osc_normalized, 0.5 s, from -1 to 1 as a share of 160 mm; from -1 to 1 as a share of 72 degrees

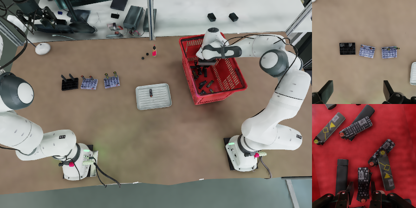R 609 -363 30, -16 4 -99, 4 100 3, 35. L 556 552 531, -1 -1 -100, 10 -99 1, 88. Camera -175 15 1166, 41 -1 -91, -5 -100 -1

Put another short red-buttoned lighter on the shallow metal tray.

[0.001, -0.001, 0.026, -0.003, -0.001, -0.008, 0.99, 0.000, 0.000, 0.000, 0.000, 0.000, 0.000, -1.00]
